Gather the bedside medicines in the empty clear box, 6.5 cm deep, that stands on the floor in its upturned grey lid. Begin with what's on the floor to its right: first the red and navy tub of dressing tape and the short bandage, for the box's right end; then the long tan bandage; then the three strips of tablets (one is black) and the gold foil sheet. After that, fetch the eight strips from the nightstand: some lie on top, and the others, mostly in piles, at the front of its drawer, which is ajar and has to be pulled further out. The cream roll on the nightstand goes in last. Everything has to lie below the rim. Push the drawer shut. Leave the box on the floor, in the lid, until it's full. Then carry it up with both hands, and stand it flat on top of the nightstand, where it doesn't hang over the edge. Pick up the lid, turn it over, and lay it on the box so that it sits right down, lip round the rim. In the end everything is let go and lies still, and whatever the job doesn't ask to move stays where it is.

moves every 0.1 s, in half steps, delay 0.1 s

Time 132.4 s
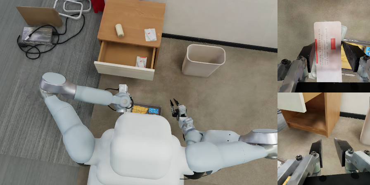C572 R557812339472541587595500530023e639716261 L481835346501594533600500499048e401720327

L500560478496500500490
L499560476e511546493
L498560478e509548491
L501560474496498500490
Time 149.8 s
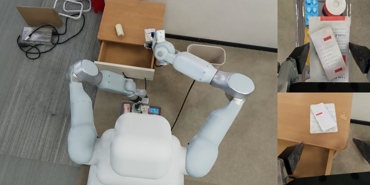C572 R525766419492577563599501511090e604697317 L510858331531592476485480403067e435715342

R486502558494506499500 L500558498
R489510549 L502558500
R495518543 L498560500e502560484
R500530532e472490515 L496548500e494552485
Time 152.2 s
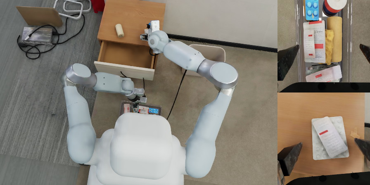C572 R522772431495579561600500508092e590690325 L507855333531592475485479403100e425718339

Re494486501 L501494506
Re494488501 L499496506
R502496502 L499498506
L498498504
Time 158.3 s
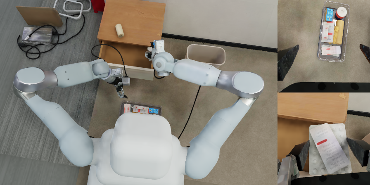C572 R526766398494579561600500509067e607680312 L486806350546588488498487401100e388689318

R507502453500502500490 L471434527504494496500
R502502468 L482456518502496498500
R502502468 L482458516502496498500
R508500463 L476448519502494496500
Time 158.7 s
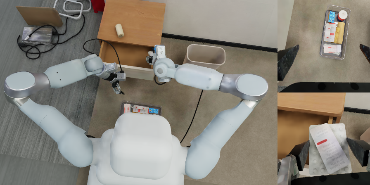C572 R527766391495579561600500508067e610679309 L482796354548587490501488401100e383686312

R507502453 L469436528505492493500
R504502467 L480458518504496496500
R504502467 L482456516502496498500
R508502461 L476446521502494498500
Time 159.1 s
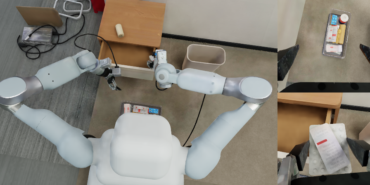C572 R528766384495579561600500508067e613679307 L477786357551586493504490401100e379684305

R507502453 L469434532506492495500
R504502467 L481456524504496496500
R504500463500502500490 L481458530504496496500
R509500453 L478452537504494496500
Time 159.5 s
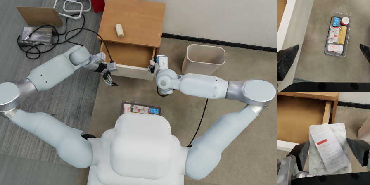C572 R529766377496579561600500507067e615679304 L473776361554584496507491401100e376683300

R505502453 L478452541504492496500
R504506447 L483464542504494496500
R505508437 L483468546504496496500
R497524434500502500490 L484470554504494498500
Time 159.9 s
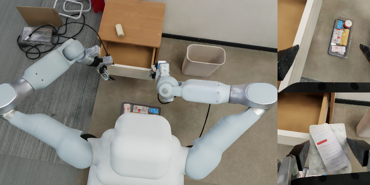C572 R531767367496579561600500507067e617680303 L469768369557582500510493401100e375682299

R487536441 L488474558504494498500
R477554452498502500490 L490482559
R472562465 L490488559502496498500
R467566473496504498490 L491492561502496498500
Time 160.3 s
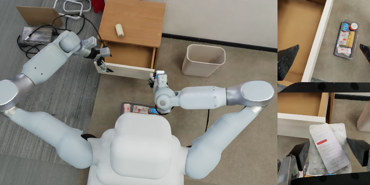C572 R527775359497578562600501504067e613683308 L467763380558582503513494401100e378681303

R469566477e438516557 L491494561504496498500
R468564481498504500490e435514553 L493494561504494498500
R472564483 L492494559502494498500
R470566481500504498490 L492494559502496498500
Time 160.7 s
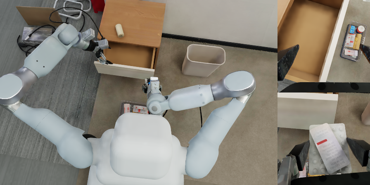C572 R520787355498579562600501502067e601687318 L466761391559580506516496401100e382680308

R472566481498506498490 L493494561502496498500
R468566481e434536540 L493494561502496498500e522516532
R470564485500504500490e439540533 L493494561502496498500e522518532
R470562485500504500490 L493494561502496496500
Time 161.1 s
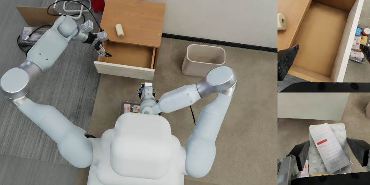C572 R513799352500578562600500499067e589696326 L465760403560579509518497402100e387681314

R472566479498506500490 L493494563502496496500
R470564483 L491494563504494498500
R470566483498504498490e461580508 L493494561504494498500
R472564483e468588502 L492494559
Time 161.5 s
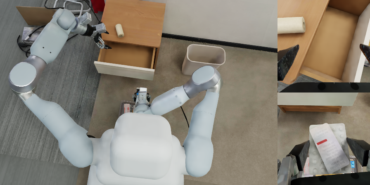C572 R507811349502579562600500496067e578707329 L464758414562578512521498402100e393683321

R468566479498506500490 L493496561502496498500
R468564481500506500490 L491494563502494498500
R470564483e472586487 L491494561502494498500
R472564483500504500490e485596477 L493496563504494498500
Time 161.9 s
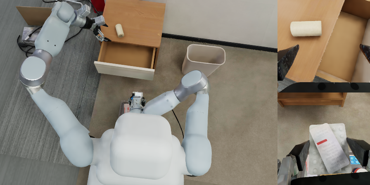C572 R500822346504578562600500494067e570721329 L463756425563576514523499403100e400685327

R472568479496508500490 L493496563504494498500
R468564481498506500490 L502510550
R466562486500506500490e478584468 L510520539
R470564483e487594457 L519530522
